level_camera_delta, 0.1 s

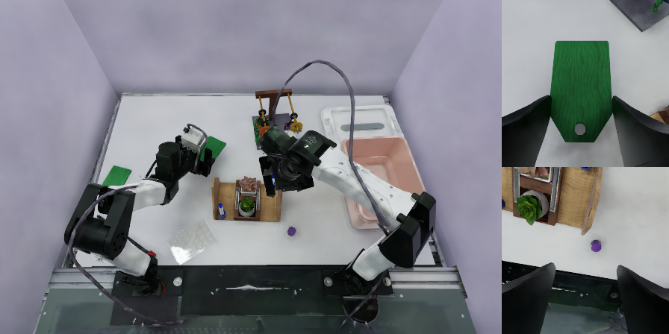R 95 758 387, -6 94 33, 98 -1 20, 71. L -159 858 566, 45 36 82, 88 -1 -48, 71. Camera 948, 0 86 52, 100 0 0

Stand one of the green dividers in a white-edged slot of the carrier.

R502497497501500501501 L498451496496499500459
